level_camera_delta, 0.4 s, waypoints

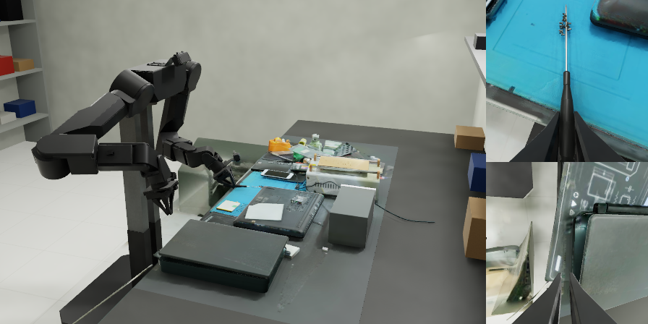R -241 709 1476, 27 96 -8, 92 -29 -26, 9. L -41 805 1931, 62 79 2, -1 3 -100, 15. Camera 826, 0 34 94, 100 0 0

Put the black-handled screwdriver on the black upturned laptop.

R500500500500500500501 L498442497498502498485
